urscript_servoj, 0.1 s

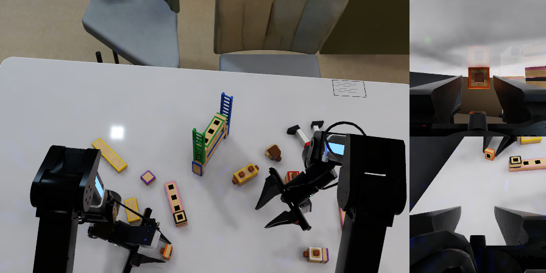R joints -7 137 84 -66 -38 56, 308 -172 120, -34 69 -63, 94 31 -17, 52. L joints -7 153 66 -20 60 113, 255 77 20, -25 -82 -51, 95 -30 1, 47. Camera 6 -11 1023, 50 -2 -86, -4 -100 1
servoj([-0.1138, 2.3972, 1.4686, -1.1599, -0.6582, 0.9843]) # right
rq_move(98) # right
servoj([-0.1174, 2.6684, 1.1542, -0.3484, 1.0485, 1.9756]) # left
rq_move(113) # left

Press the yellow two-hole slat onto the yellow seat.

servoj([-0.0914, 2.4094, 1.5208, -1.1671, -0.6178, 1.0030]) # right
rq_move(74) # right
servoj([-0.0837, 2.5865, 1.1462, -0.4578, 1.0028, 1.9525]) # left
rq_move(108) # left
